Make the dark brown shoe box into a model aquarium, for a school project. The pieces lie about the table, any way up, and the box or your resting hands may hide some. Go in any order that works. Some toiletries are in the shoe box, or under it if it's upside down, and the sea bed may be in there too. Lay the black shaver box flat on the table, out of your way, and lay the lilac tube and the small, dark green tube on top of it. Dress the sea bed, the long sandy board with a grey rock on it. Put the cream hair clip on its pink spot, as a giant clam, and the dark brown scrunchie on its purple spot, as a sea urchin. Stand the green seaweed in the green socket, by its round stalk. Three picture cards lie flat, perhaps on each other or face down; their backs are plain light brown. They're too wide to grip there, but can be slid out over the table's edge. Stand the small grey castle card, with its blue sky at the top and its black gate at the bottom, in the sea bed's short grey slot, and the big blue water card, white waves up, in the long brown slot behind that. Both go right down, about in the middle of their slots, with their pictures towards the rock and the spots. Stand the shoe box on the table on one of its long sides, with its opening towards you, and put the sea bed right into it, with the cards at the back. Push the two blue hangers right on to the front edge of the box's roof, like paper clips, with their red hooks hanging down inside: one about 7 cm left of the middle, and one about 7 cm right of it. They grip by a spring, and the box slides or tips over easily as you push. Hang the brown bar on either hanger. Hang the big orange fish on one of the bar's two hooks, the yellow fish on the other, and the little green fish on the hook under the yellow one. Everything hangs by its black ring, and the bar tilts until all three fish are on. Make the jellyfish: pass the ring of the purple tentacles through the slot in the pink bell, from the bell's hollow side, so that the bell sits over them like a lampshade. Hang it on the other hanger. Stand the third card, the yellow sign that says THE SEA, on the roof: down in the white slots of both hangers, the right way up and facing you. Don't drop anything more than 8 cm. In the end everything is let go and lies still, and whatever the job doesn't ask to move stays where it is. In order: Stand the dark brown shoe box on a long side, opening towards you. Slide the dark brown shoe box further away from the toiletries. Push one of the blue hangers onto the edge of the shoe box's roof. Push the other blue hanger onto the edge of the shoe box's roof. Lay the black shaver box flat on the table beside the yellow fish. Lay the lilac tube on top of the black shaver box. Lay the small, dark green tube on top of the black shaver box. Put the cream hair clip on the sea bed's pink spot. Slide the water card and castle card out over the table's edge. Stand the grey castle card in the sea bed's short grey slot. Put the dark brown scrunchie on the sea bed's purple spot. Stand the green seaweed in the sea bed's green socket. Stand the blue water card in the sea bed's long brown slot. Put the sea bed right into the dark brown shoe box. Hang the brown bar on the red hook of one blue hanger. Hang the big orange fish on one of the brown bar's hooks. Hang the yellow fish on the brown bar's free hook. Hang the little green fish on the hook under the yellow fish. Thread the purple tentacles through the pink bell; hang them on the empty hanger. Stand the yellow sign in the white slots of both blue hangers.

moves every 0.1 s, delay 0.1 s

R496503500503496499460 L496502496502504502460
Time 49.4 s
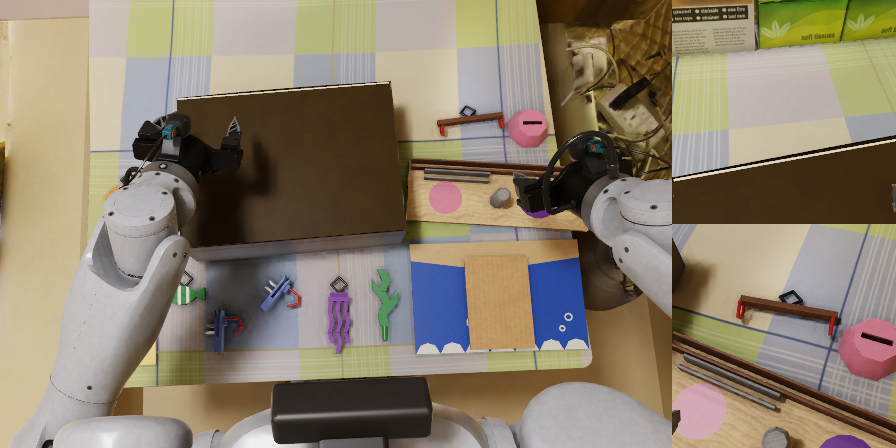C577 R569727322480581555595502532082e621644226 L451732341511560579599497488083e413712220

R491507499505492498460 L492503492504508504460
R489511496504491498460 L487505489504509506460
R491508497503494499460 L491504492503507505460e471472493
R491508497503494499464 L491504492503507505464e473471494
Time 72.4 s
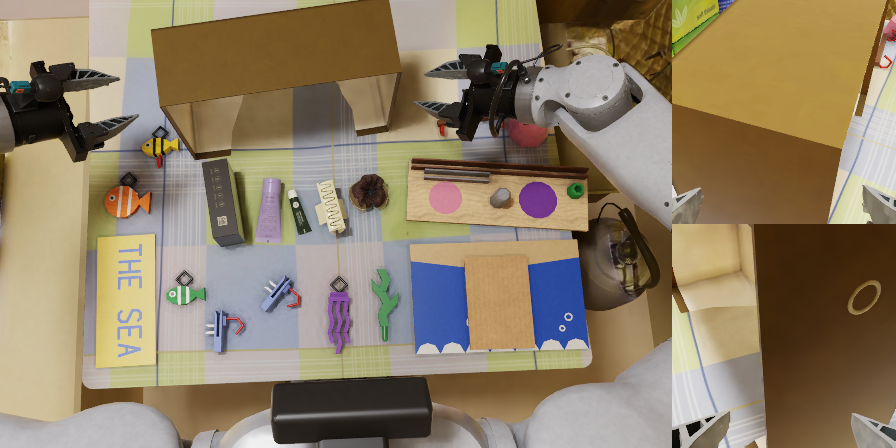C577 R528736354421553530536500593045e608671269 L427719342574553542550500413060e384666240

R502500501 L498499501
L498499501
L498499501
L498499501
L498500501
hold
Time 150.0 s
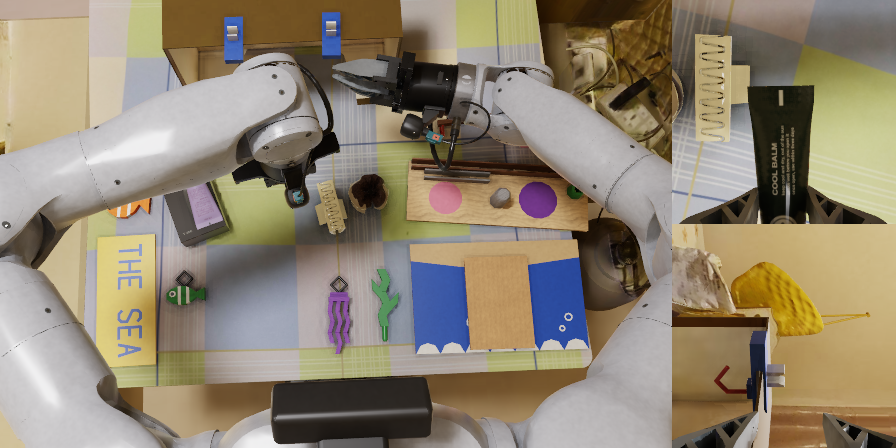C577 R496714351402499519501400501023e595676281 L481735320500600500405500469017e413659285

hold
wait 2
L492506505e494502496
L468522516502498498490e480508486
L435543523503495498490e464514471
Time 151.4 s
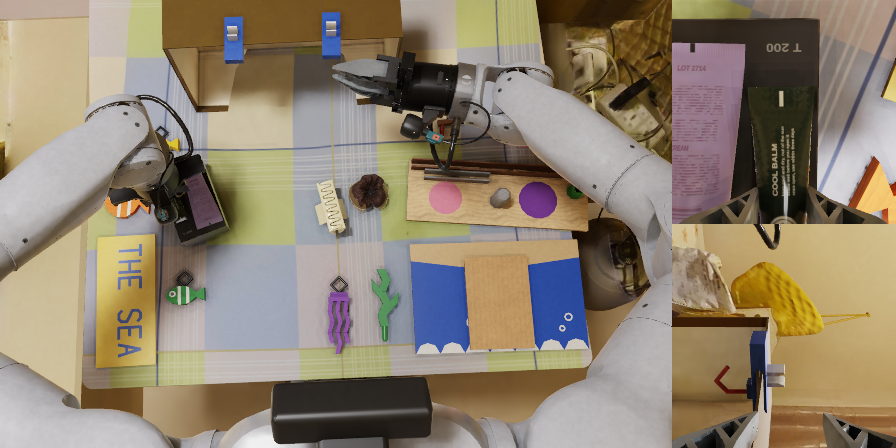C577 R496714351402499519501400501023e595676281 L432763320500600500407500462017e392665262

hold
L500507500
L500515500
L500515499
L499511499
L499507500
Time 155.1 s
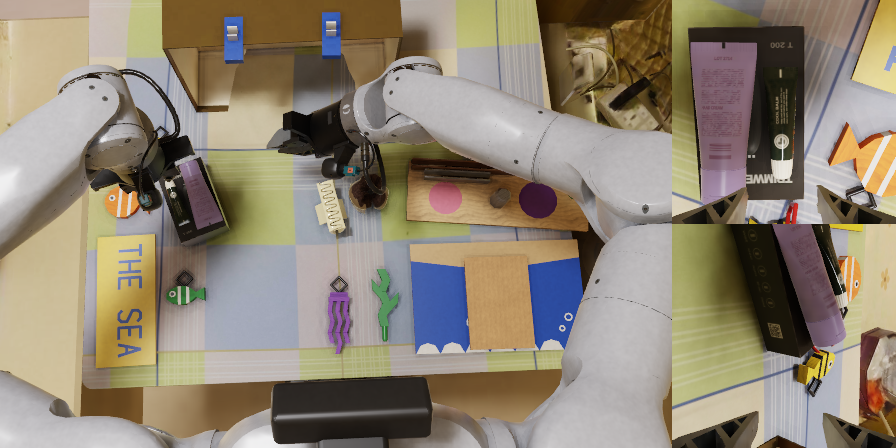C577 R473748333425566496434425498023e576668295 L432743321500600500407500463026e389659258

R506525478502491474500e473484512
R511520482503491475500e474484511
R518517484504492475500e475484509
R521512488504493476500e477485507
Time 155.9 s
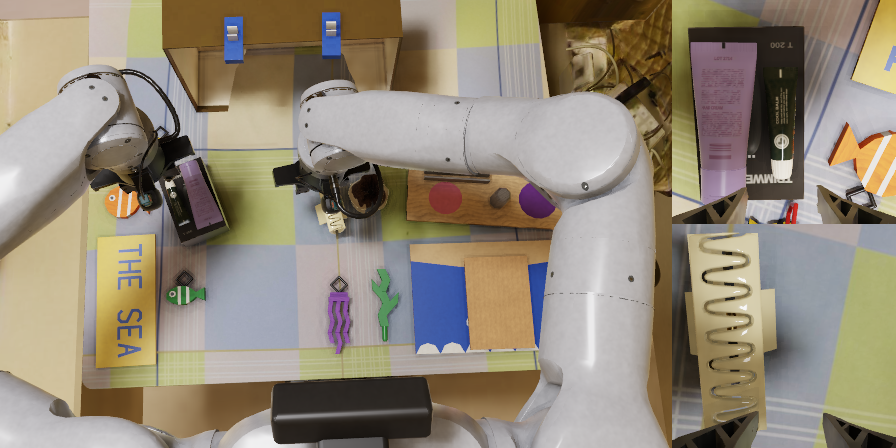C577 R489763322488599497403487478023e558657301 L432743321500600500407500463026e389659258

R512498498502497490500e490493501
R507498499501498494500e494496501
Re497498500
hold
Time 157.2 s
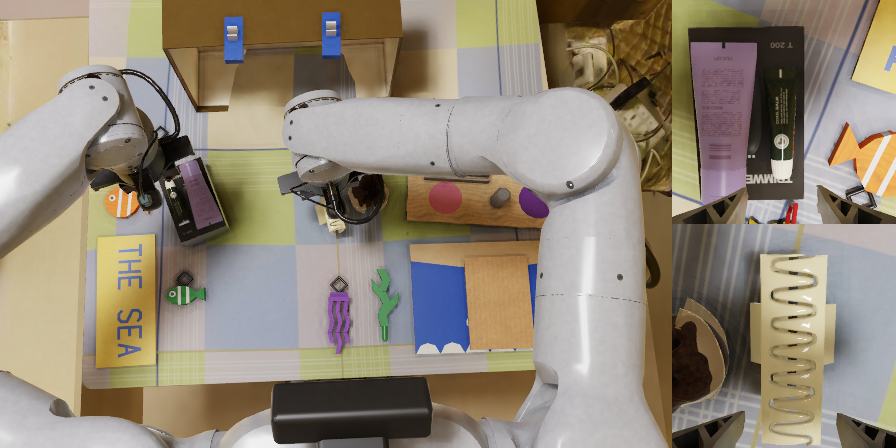C577 R494763321500600500403500474039e554655301 L432743321500600500407500463026e389659258

R502512489
R502509492
R502510496
R502513498
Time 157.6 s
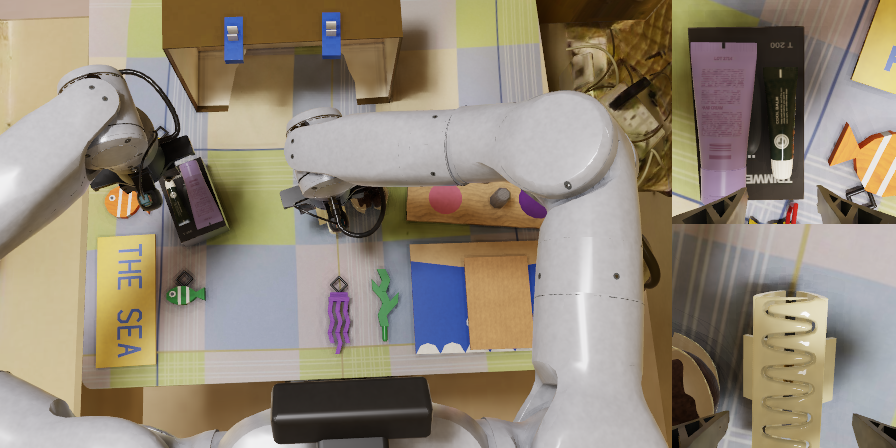C577 R495767317500600500404500473045e554657301 L432743321500600500407500463026e389659258

R502513498
R500511499
R500510500
R500506500500500500460
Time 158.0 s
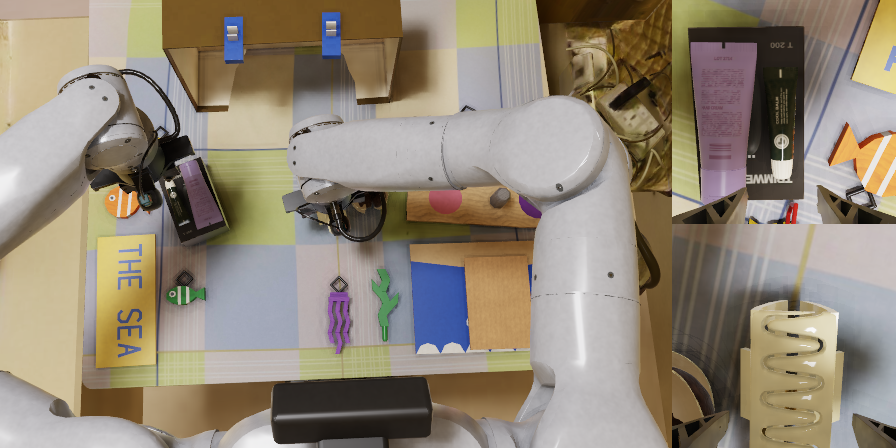C577 R495771317500600500404500473045e554659301 L432743321500600500407500463026e389659258

R500503500500500500460
R500501500500500500469
R500501500500500500474
R500501500500500500475
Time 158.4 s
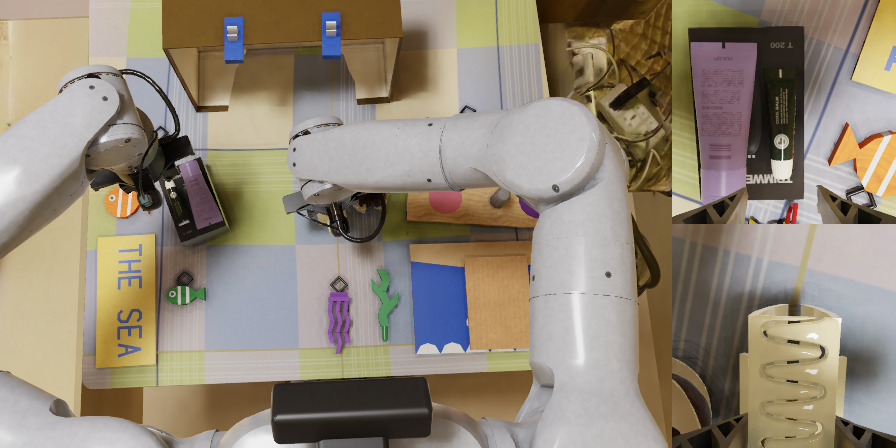C577 R495772317500600500404500473026e553660301 L432743321500600500407500463026e389659258

R500501500500500500475
R500493500
R500485500
R500470502
R501461503
R500453504
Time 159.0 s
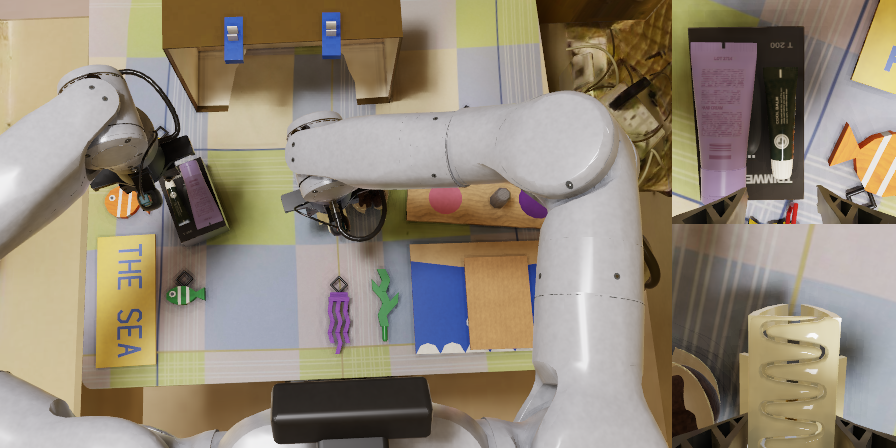C577 R495765316501600499404501473026e555655301 L432743321500600500407500463026e389659258

R500450503
R500468504
R501488504
R502498501
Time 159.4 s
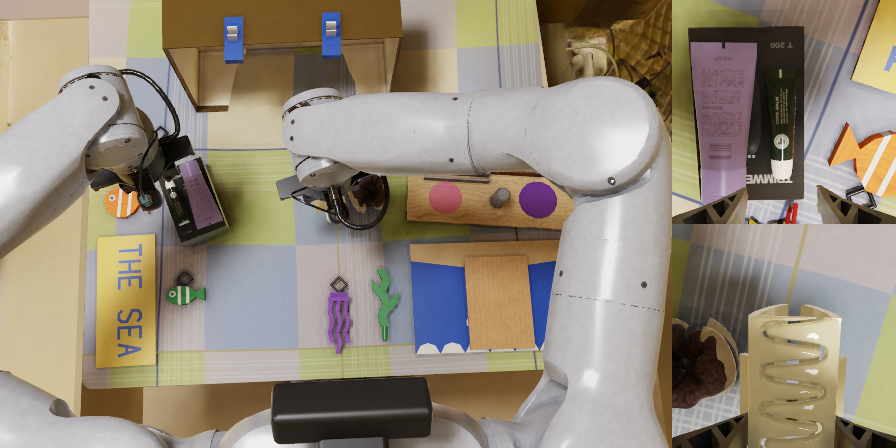C577 R495750317500600500404500473026e559646301 L432743321500600500407500463026e389659258

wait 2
R501500500499502501490e503500499
R502501499498509503490e507499499
R504503499496519506490e513499498
R508505500495528508490e518498496
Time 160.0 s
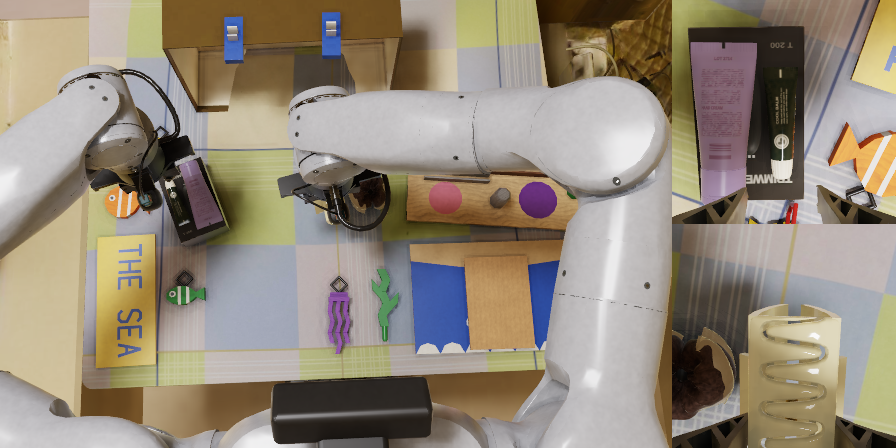C577 R495751316497600497402496482026e561646300 L432743321500600500407500463026e389659258

R513505505495535508490e523498495
R518505510495540507490e525498493
R525506515496545506490e527498491
R535508518496548503490e529498489
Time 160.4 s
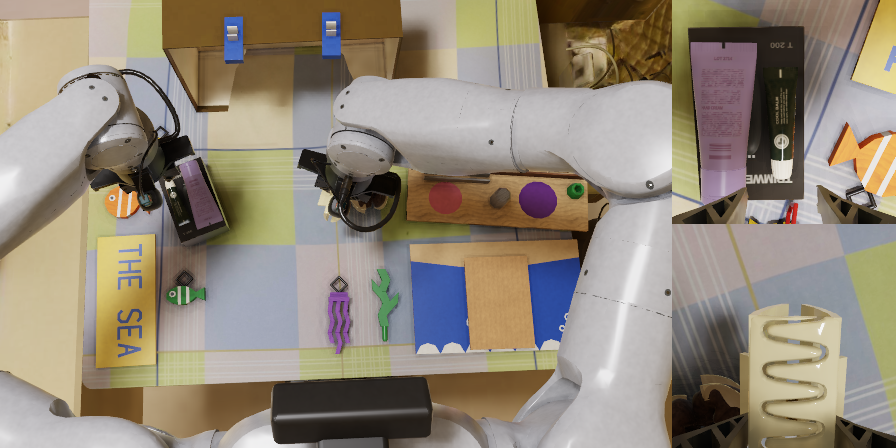C577 R499753318483598495408486537026e569646298 L432743321500600500407500463026e389659258

R545509519497548500490e529499488
R553510517497547497490e529499487
R560511510496545494490e527499486
R562511503496541492490e525499486
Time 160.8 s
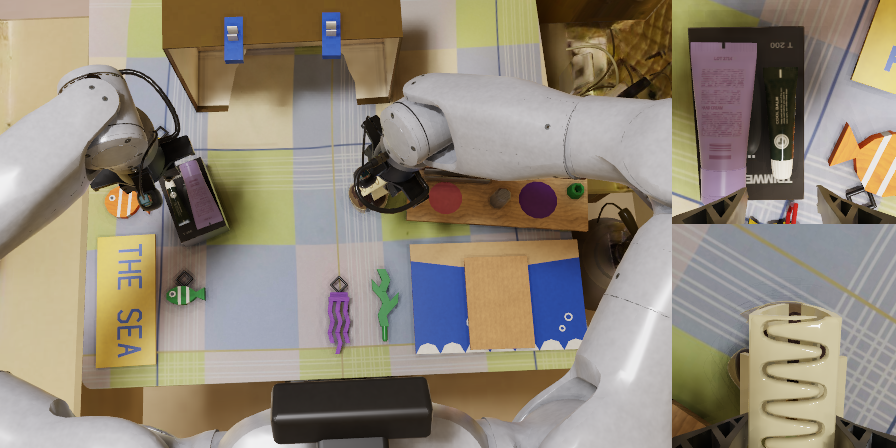C577 R517757326484599503454490588026e580645294 L432743321500600500407500463026e389659258

R558510495496535491490e522500487
R549508491496528492490e518500488
R537505490496520494490e513500491
R523502493497512496490e508500494
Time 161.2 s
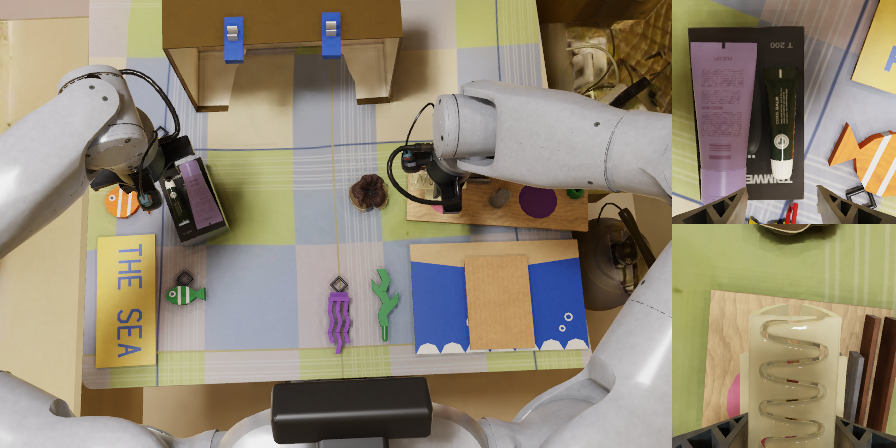C577 R539761324497600501500499600026e588645290 L432743321500600500407500463026e389659258

R509500497499504498490e504500497
hold
hold
hold
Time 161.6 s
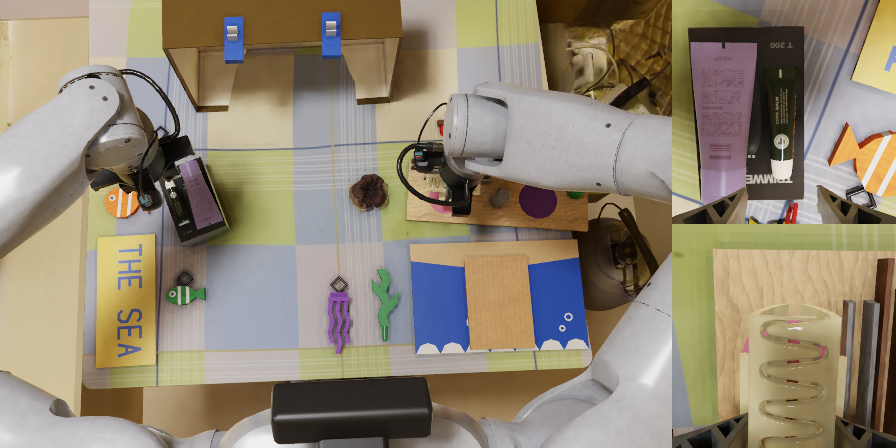C577 R543762323500600500506500600026e590645289 L432743321500600500407500463026e389659258

hold
R500506500
R500512500
R501515500
R500514500
R500513500
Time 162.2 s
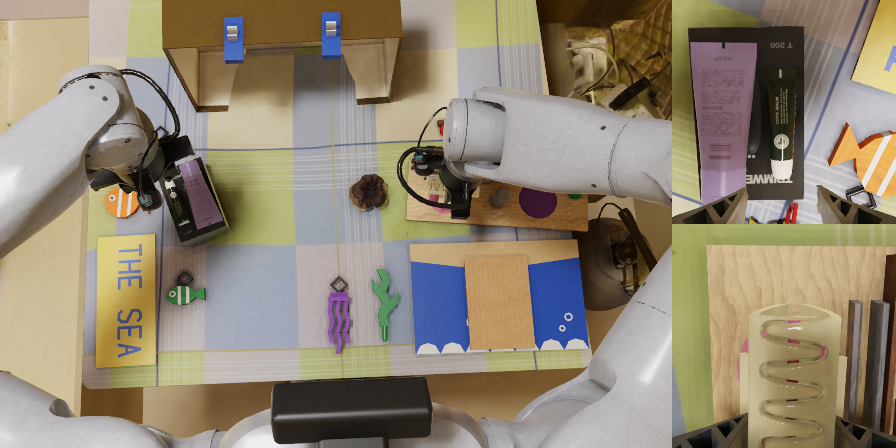C577 R544766323500600500507500600026e589648290 L432743321500600500407500463026e389659258

R499511500
R499508500
R499506501
R499503501500500500514
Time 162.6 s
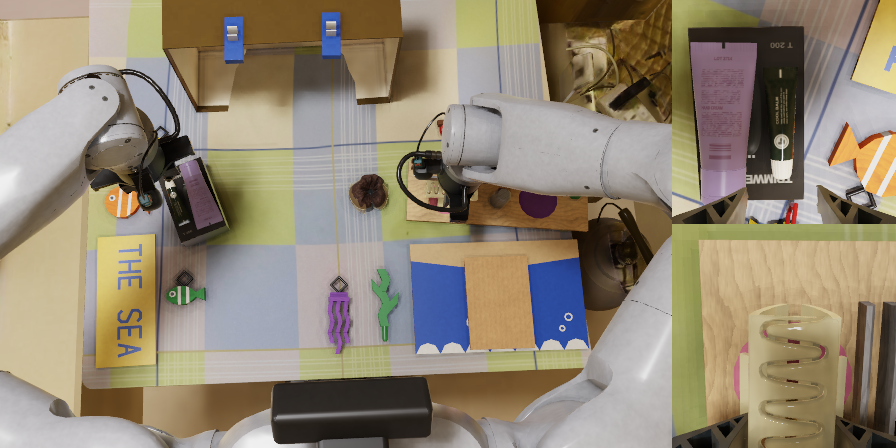C577 R544770323500600500507500600026e588650290 L432743321500600500407500463026e389659258

R499501501500500500512
R499500501501500501509
hold
hold
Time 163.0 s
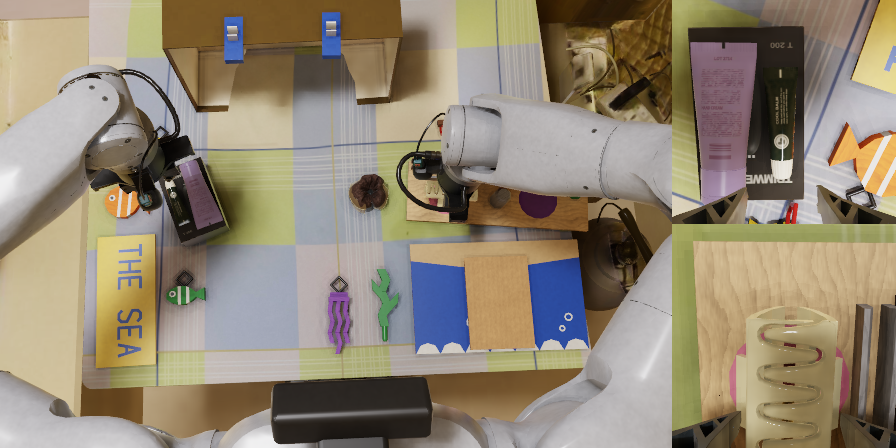C577 R544770323500600500507500600036e588651290 L432743321500600500407500463026e389659258

hold
R499493500
R499486500
R500474502e502480497
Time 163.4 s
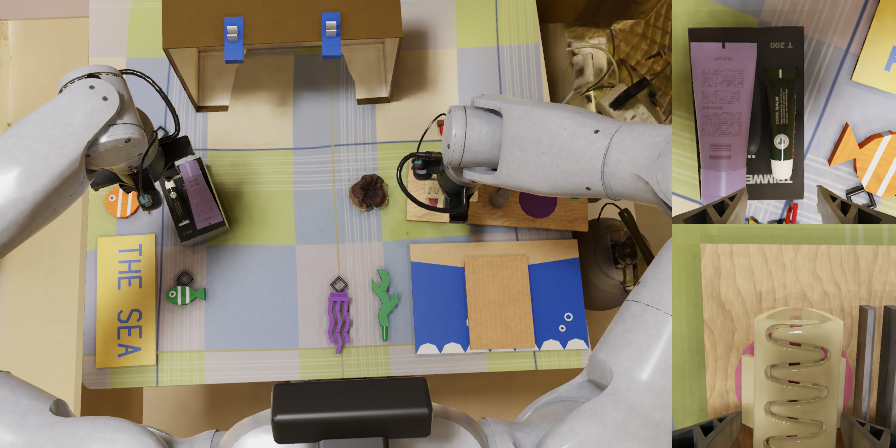C577 R543769322500600500506500600036e589649290 L432743321500600500407500463026e389659258

R501465502e503474494
R501476504
R501491503
hold
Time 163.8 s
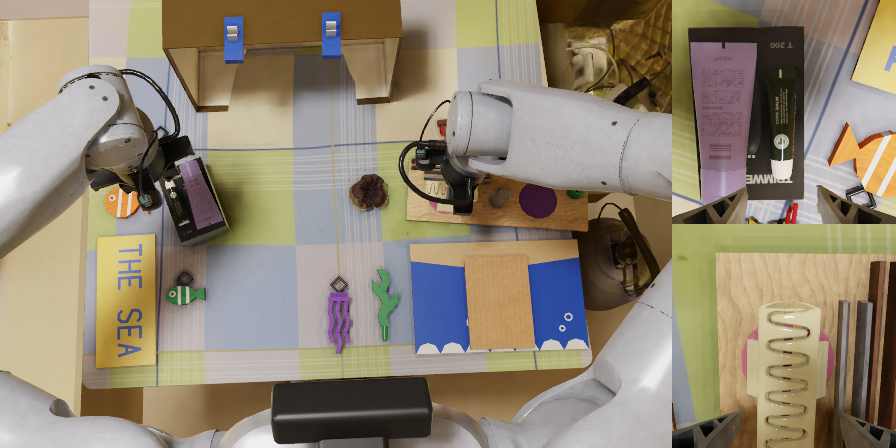C577 R543759323499600501506499600036e590643288 L432743321500600500407500463026e389659258

hold
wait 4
R498500500e499500501
R493501501500497502500e499502501
R486502502501493506500e501506500
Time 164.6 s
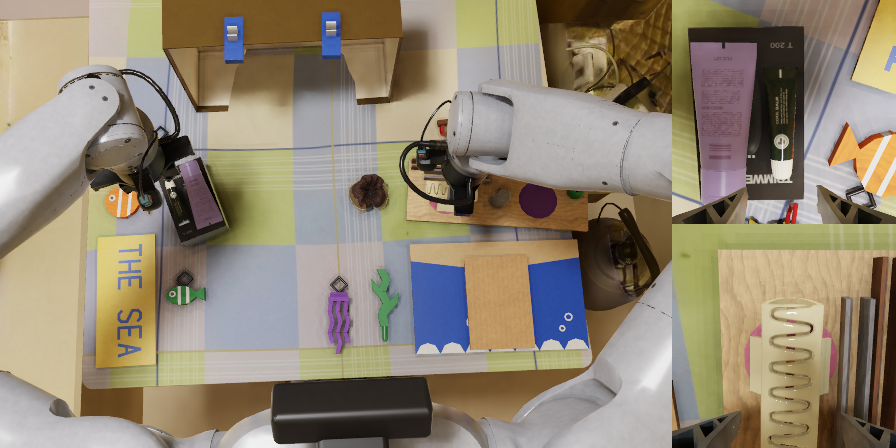C577 R543759323499600500506500600036e590643288 L432743321500600500407500463026e389659258

R481504502501490509500e503509499
R478504501501487511500e504511499
R476504499501485512500e505513498
R475503496501483512500e506515497
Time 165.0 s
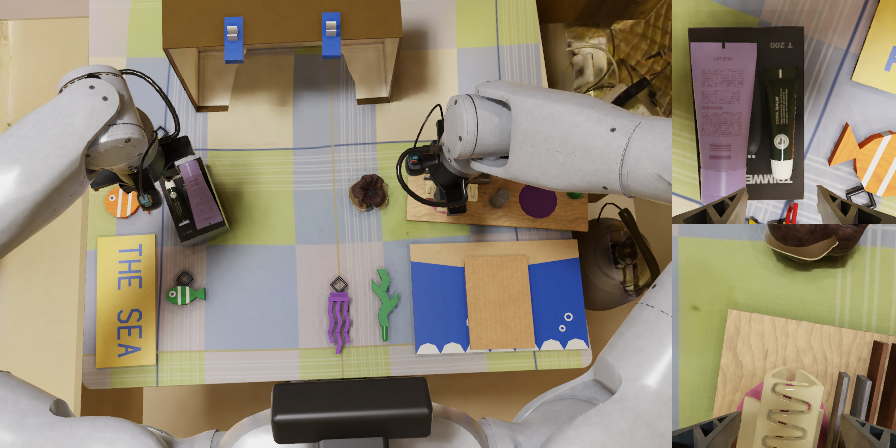C577 R534760323485599500488498599036e592646288 L432743321500600500407500463026e389659258

R477503493501480512500e507517496
R481503489501477512500e508517495
R487503485501476511500e509518493
R494504482500475510500e509518492
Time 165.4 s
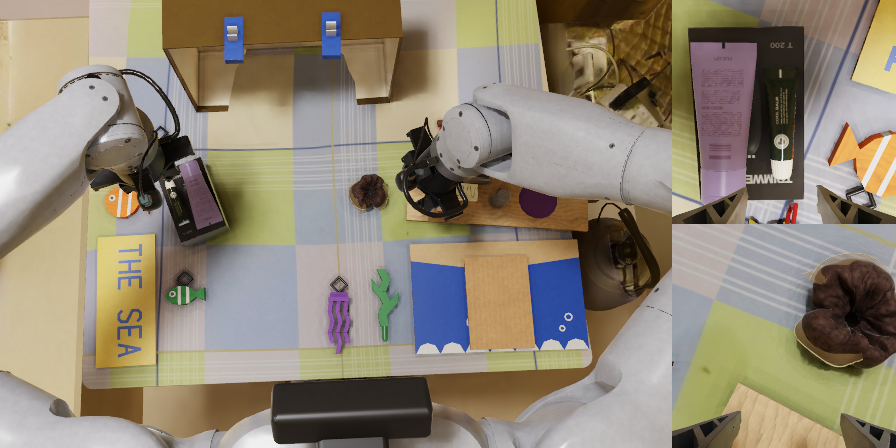C577 R526761319469595494457492590036e594652286 L432743321500600500407500463026e389659258

R502505481500474508500e508518492
R511508480500473505500e508518491
R518509479500472503500e508517490
R526511480500473501500e508516490
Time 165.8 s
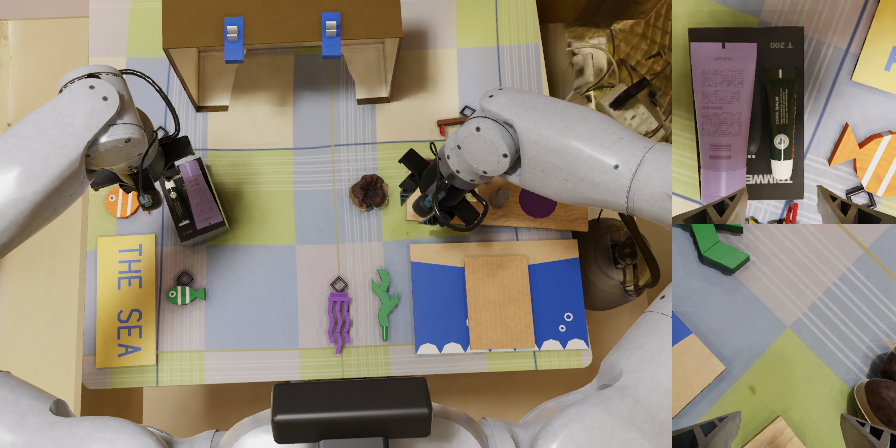C577 R528763311466592480425486565036e598659283 L432743321500600500407500463026e389659258

R532512482500474498500e508515489
R537512485500476496500e508514489
R539512487500478496500e507512489
R541511490500479495500e507510490
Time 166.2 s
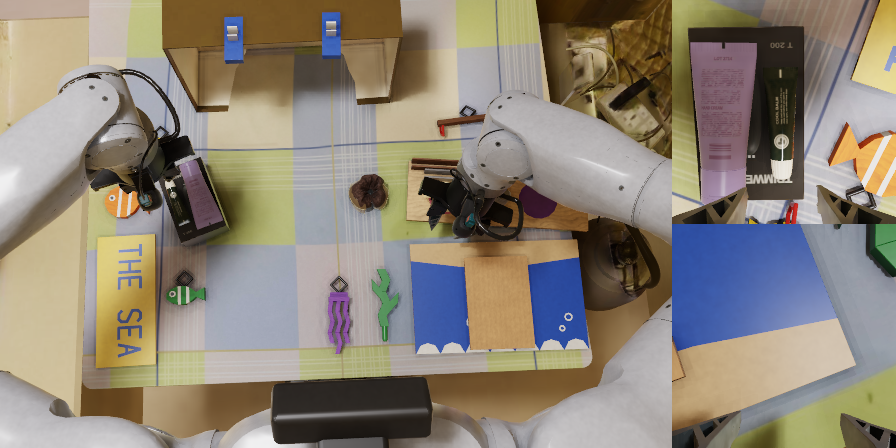C577 R542767304480593469405489530036e601665279 L432743321500600500407500463026e389659258

R539509492500482494500e505509491
R534507495500485494500e504507492
R529506496499488495500e503506494
R522504498499491497500e502504496
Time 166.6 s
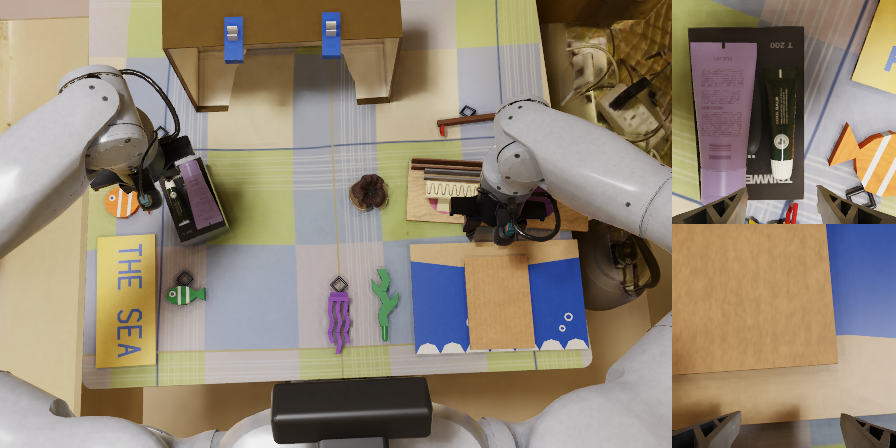C577 R558770302496594466400497504036e603668276 L432743321500600500407500463026e389659258

R514503499500495498500e502503497
R505501500e501501498
hold
hold
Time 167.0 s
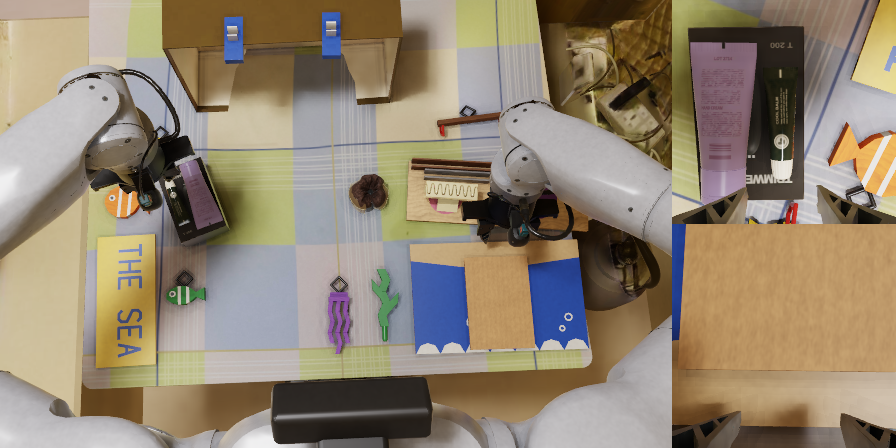C577 R563771302501594466400500498036e604669275 L432743321500600500407500463026e389659258

hold
hold
R500502499500500500533
R500504498500500500533
R500504498500500500519
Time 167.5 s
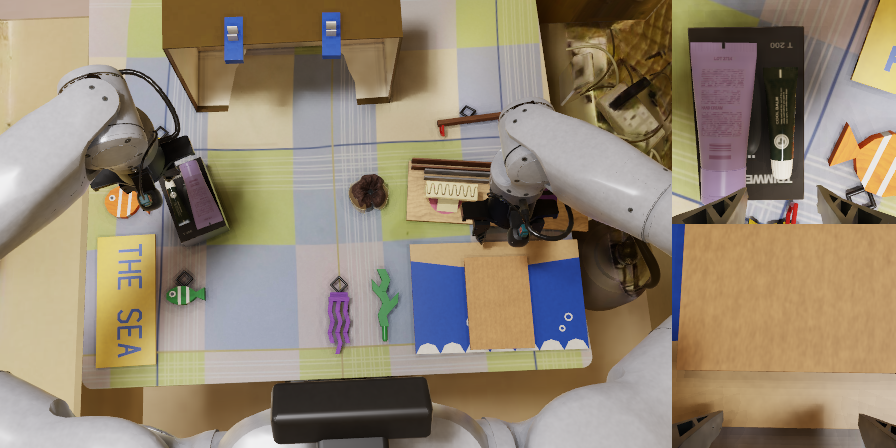C577 R563771302501594466400500497058e604669275 L432743321500600500407500463026e389659258

R500504499
R500504499
R500503500
R500502500
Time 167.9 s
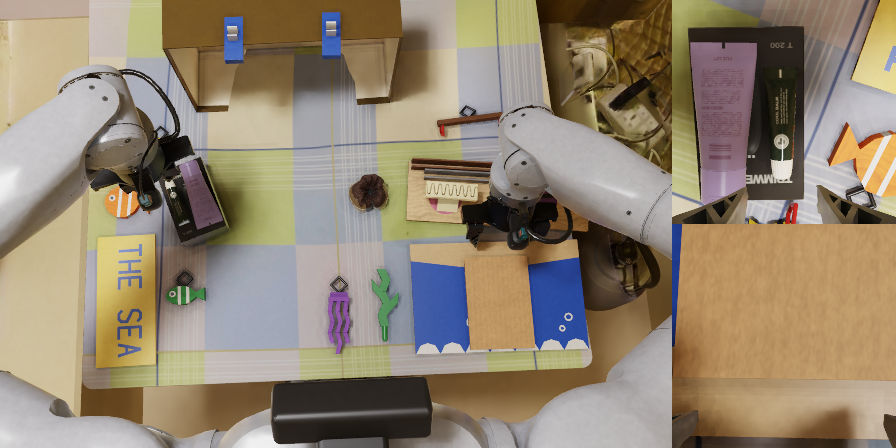C577 R563773301501594466400500498069e604669274 L432743321500600500407500463026e389659258

R500503500e498496504
R499504499e497496505
R501503501
R500503501
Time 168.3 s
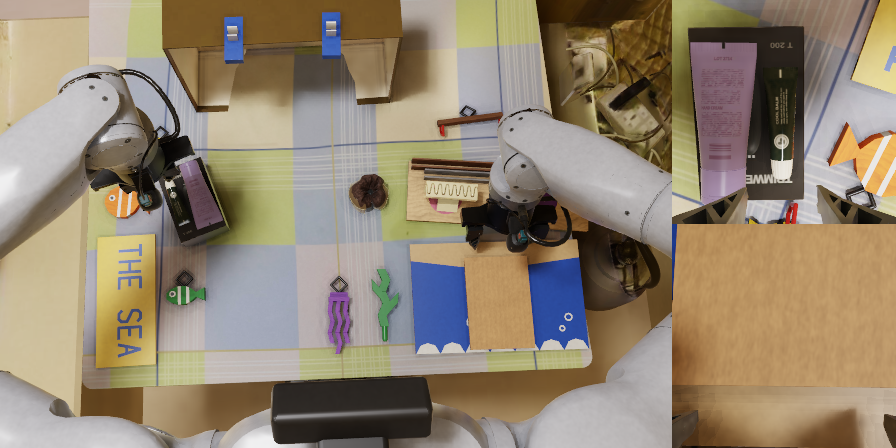C577 R563774300501594466400500498069e603669275 L432743321500600500407500463026e389659258

R500503500
R500503499
R500504499
R500505499
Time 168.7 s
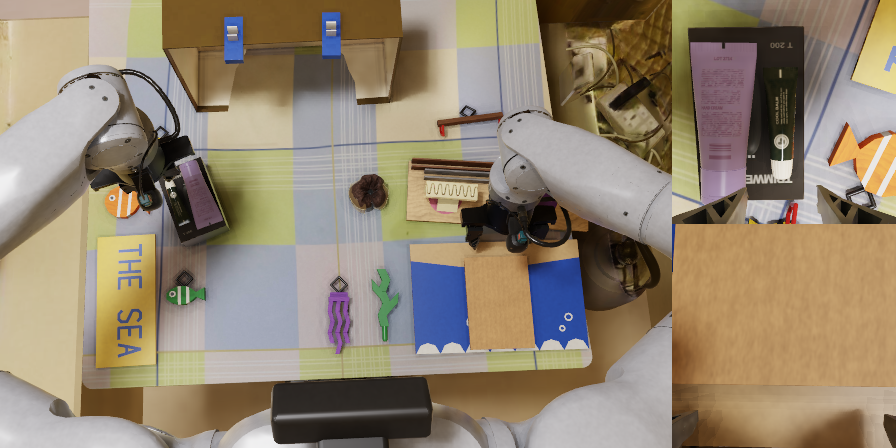C577 R563775300501594466400500498069e603669275 L432743321500600500407500463026e389659258

R500505498
R500504498e497497505
R500503499e497495505
R501502502
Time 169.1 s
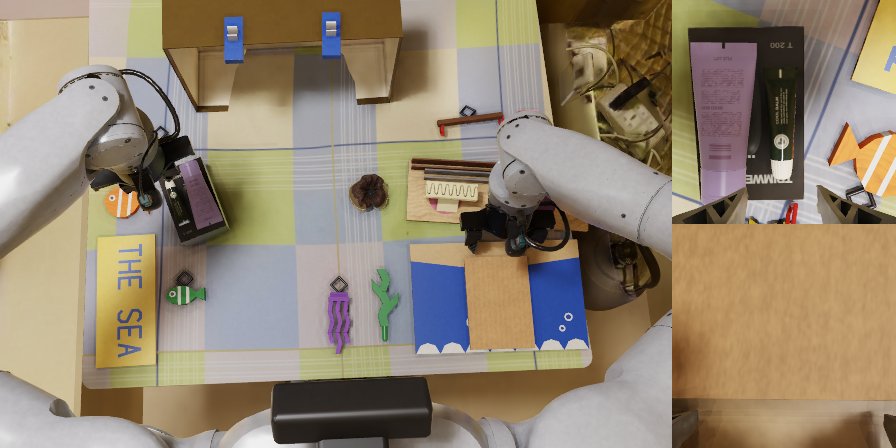C577 R563777299501594466400500498069e603669276 L432743321500600500407500463026e389659258

R500503502
R500503500
R500503499
R500503500
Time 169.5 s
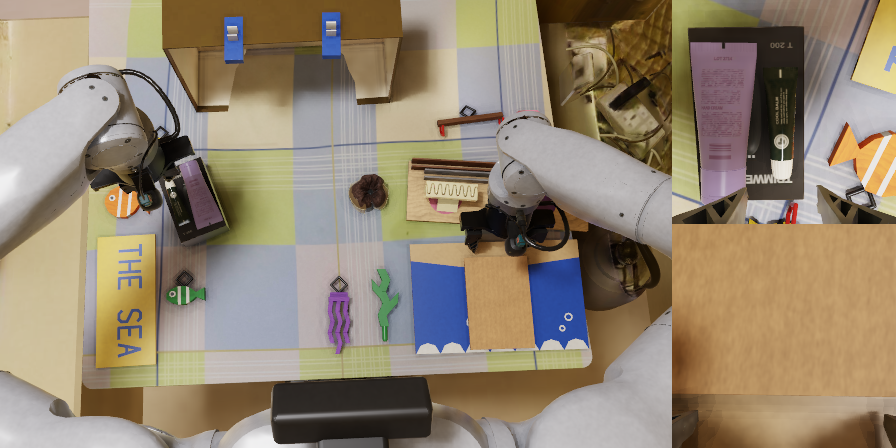C577 R563777300501594466400500498069e602669276 L432743321500600500407500463026e389659258

R500504500
R500504500
R499503500e496496506
R499503501e496495507
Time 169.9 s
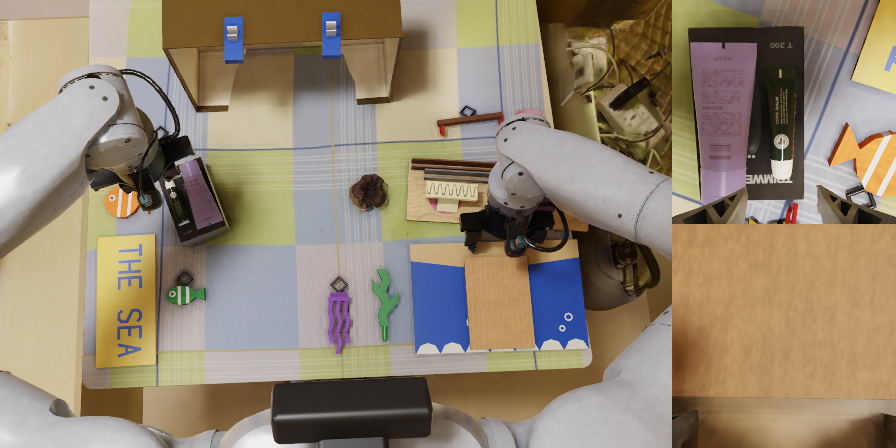C577 R563779299501594466400500498069e602669277 L432743321500600500407500463026e389659258

R500500500
hold
hold
hold
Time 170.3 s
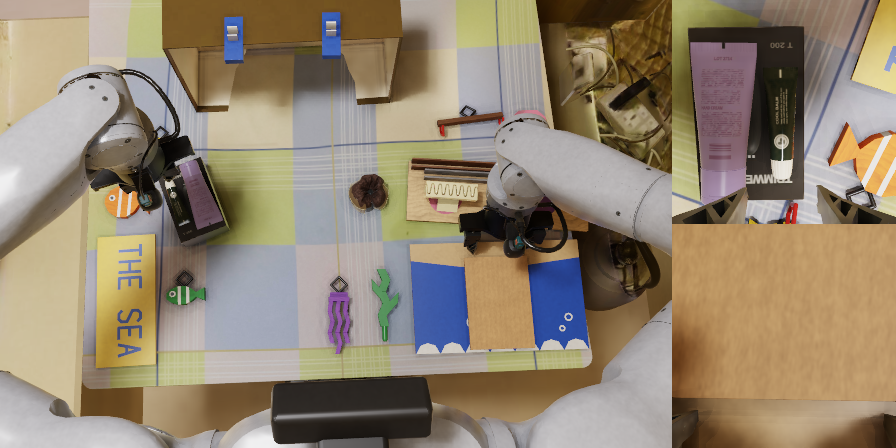C577 R563779299501594466400500497069e602667278 L432743321500600500407500463026e389659258

R501500500
R501499500
R501499494
R500499488
R501499485
R501500485
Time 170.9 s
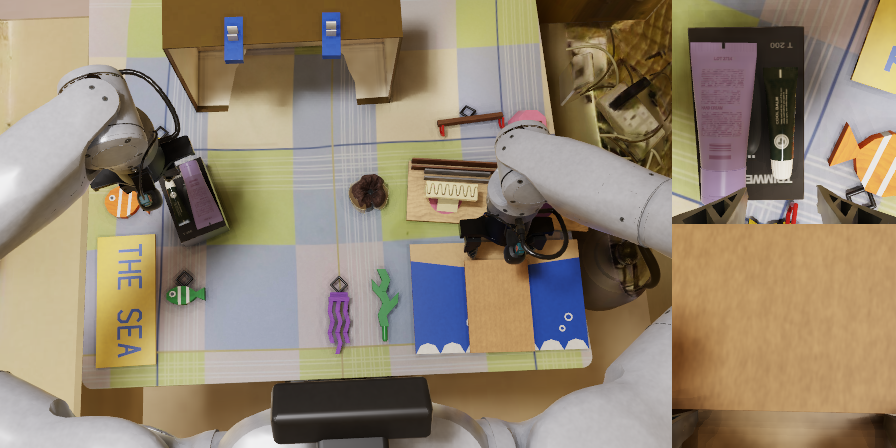C577 R563778296501594466400500497069e603667276 L432743321500600500407500463026e389659258

R501500486
R501500485
R501500489
R501500500
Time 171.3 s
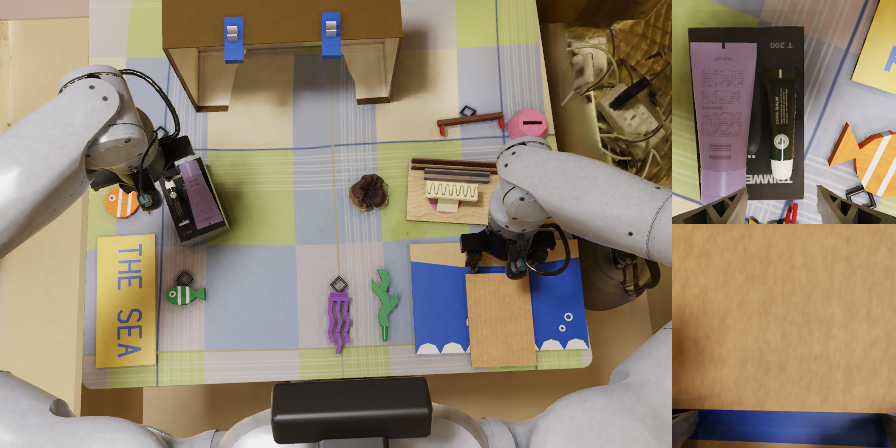C577 R563778291501594466400500497069e605666274 L432743321500600500407500463026e389659258

R501500511e494496509
R500500516e491496512
R499499518
R499499517
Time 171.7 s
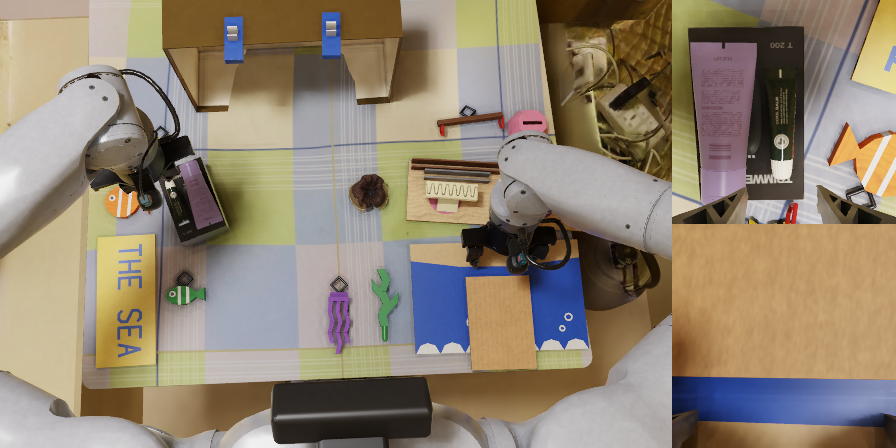C577 R564778294501594466400500498069e603666276 L432743321500600500407500463026e389659258

R499499514
R499499514
R498500515
R498500517
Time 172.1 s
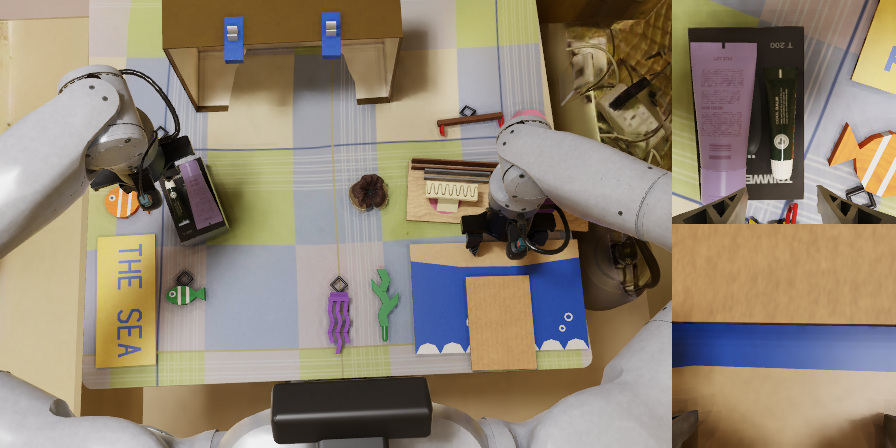C577 R564778299501594466400500498069e601666279 L432743321500600500407500463026e389659258

R498499517
R498499517e489497512
R498500514e490496511
R500502509
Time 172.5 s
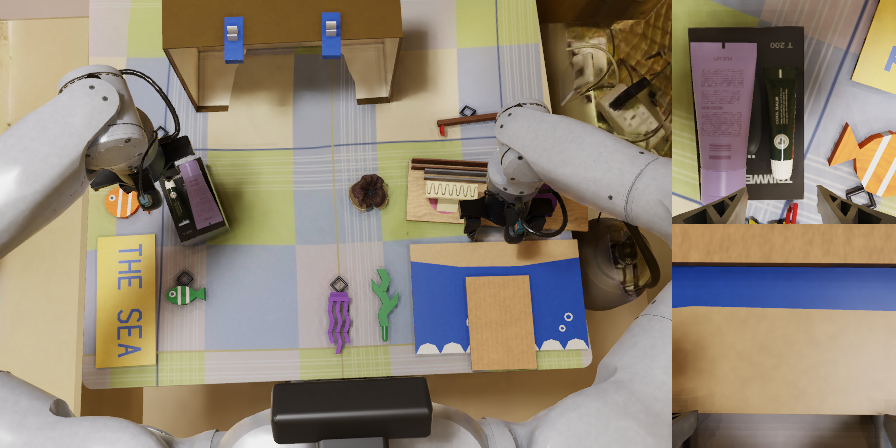C577 R563778305501594466400500498069e598666282 L432743321500600500407500463026e389659258

R499505503
R499504494
R499502488
R501501485
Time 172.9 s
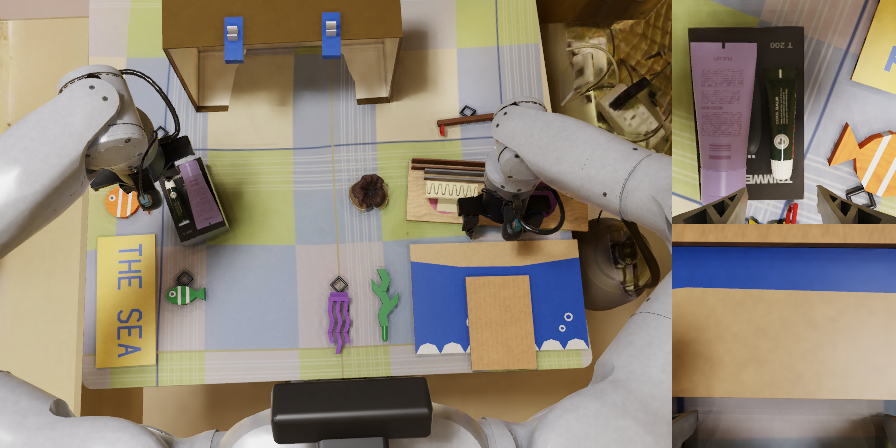C577 R563779305501594466400500497069e597666283 L432743321500600500407500463026e389659258

R501500485e505493497
R501500484e504493498
R501499486
R501499487
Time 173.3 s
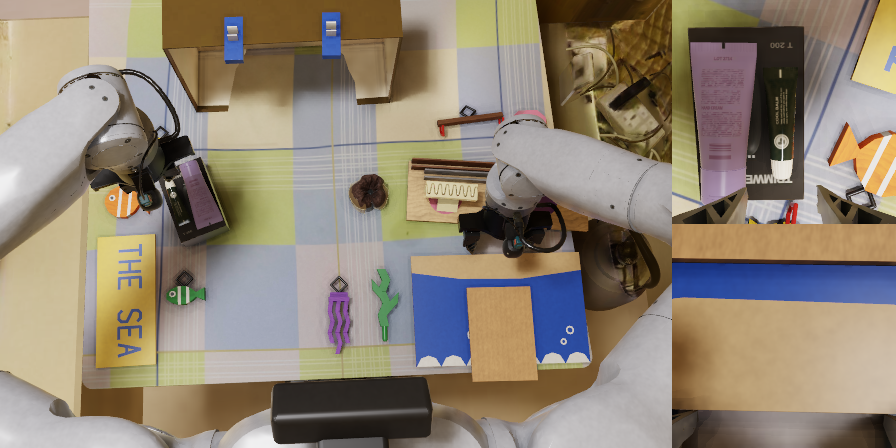C577 R563780299501594466400500497069e599664281 L432743321500600500407500463026e389659258

R501499486
R501500485
R500500485
R500499486
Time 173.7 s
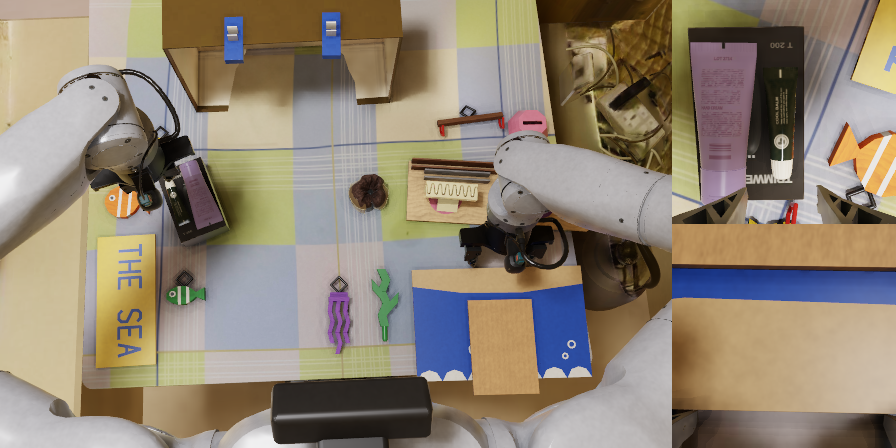C577 R563780293501594466400500497069e602663279 L432743321500600500407500463026e389659258

R501499486
R501500492
R501478507500500500461
R500457520500500500461
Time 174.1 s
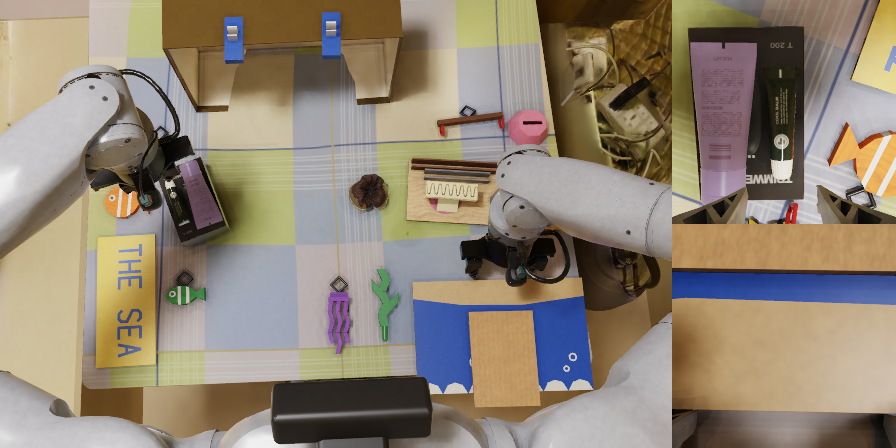C577 R563778289501594465400500497062e604662277 L432743321500600500407500463026e389659258

R499468520501500501475
R500489511502500501494
R501499502
Re498497502
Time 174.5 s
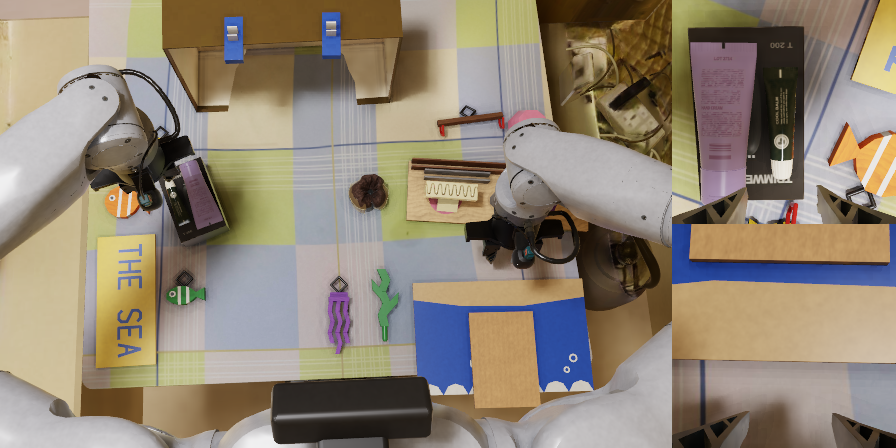C577 R563769294501594466400500497030e605657276 L432743321500600500407500463026e389659258

hold
hold
hold
hold
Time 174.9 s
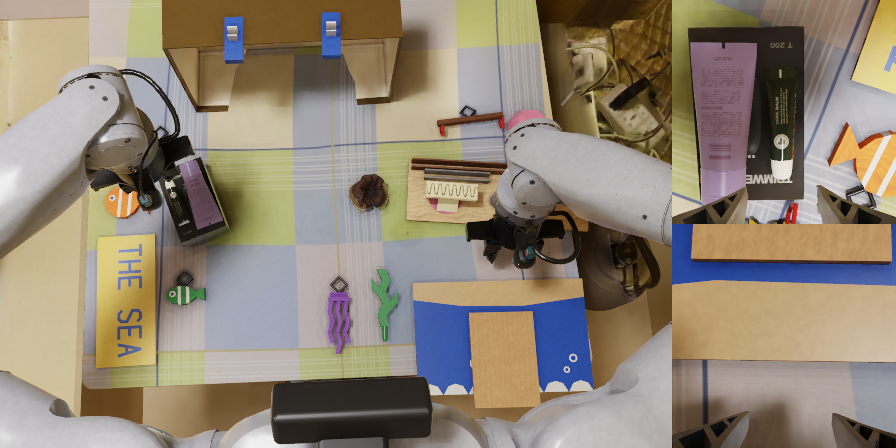C577 R563769294500594466400500498030e605657276 L432743321500600500407500463026e389659258

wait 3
R501501499e501500499
R503503498501503502500e505501493
R506505496503506504500e512501484
R510507493504509506500e517502475
R512507491505511509500e521502466
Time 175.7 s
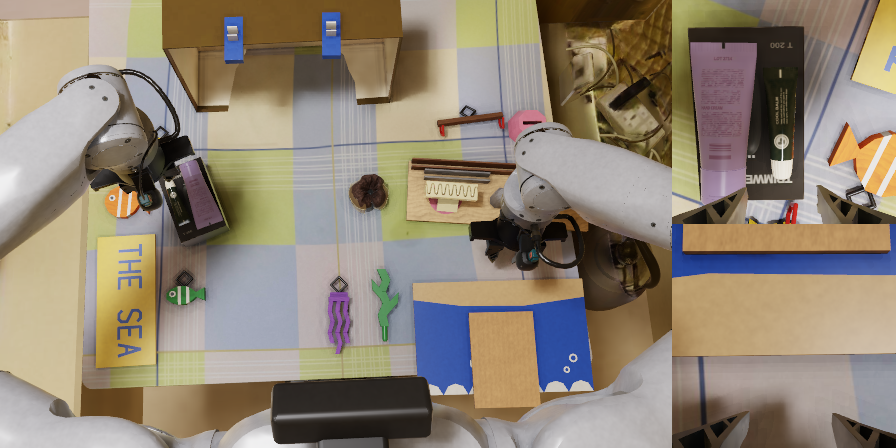C577 R564770294495595469400495502030e608657272 L432743321500600500407500463026e389659258

R515507489507513510500e523502458
R517505487508515510500e523501451
R518503485509516511500e521500445
R519500484510515512500e517499439
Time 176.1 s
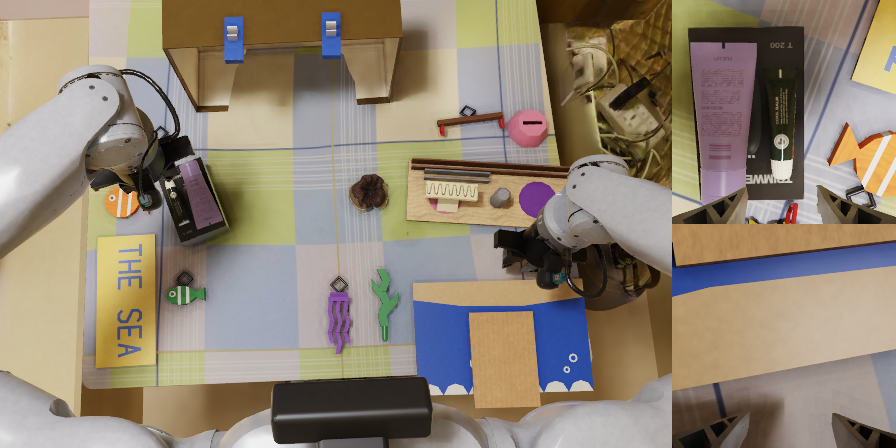C577 R569772291475595483404478518030e616657256 L432743321500600500407500463026e389659258

R520496482511515511500e512497435
R521493480512515511500e507494433
R521490475512513510500e501492432
R519485477513512509500e494492432
